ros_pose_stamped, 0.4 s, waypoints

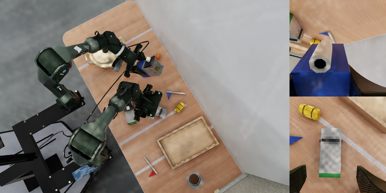R 309 -75 97, 25 -30 -92, -77 -64 0, 70. L 374 84 139, 45 -66 -60, 75 65 -16, 48. Camera 213 -201 1102, 10 18 -98, 87 -49 0
right_pose: {position: {x: 0.3090, y: -0.0752, z: 0.0968}, orientation: {x: 0.886, y: -0.417, z: 0.183, w: 0.084}}
right_gripper: {position: 0.0700}
left_pose: {position: {x: 0.3740, y: 0.0836, z: 0.1388}, orientation: {x: 0.339, y: 0.827, z: -0.249, w: 0.374}}
left_gripper: {position: 0.0476}

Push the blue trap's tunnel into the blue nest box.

right_pose: {position: {x: 0.3347, y: -0.0970, z: 0.0281}, orientation: {x: 0.885, y: -0.419, z: 0.181, w: 0.088}}
right_gripper: {position: 0.0711}
left_pose: {position: {x: 0.3739, y: 0.0835, z: 0.1388}, orientation: {x: 0.339, y: 0.826, z: -0.249, w: 0.374}}
left_gripper: {position: 0.0035}
